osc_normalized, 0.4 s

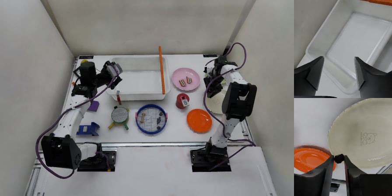R 351 -357 87, 12 6 -99, 21 -98 -3, 19. L 362 183 276, 68 -67 -31, -73 -55 -41, 57. Camera -201 36 959, 52 0 -85, -1 -100 0

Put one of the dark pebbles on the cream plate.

[0.044, -0.129, -0.150, -0.003, -0.002, -0.081, 1.00, 0.000, 0.000, 0.000, 0.000, 0.000, 0.000, -0.31]
